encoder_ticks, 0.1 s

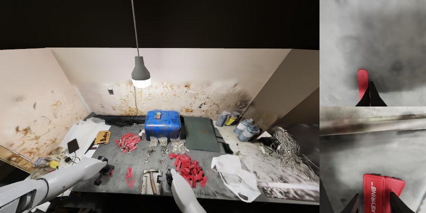R joints 6 -3 27 87 83 -35 77, 369 -24 22, 0 0 -100, 99 -14 0, 34. L joints 43 59 -92 -67 -99 -41 -2, 453 494 12, 0 -1 -100, 23 97 -1, 0. Torso joints -60. Base. Camera 153 61 940, 81 0 -58, 0 -100 0
2118,2008,2359,3034,2990,1648,2927,34,2540,2721,998,1288,916,1585,2029,0,-60,0,0,2048

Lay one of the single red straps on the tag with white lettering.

2120,2008,2358,3037,2990,1649,2915,34,2540,2722,998,1282,922,1584,2031,31,-60,0,0,2048
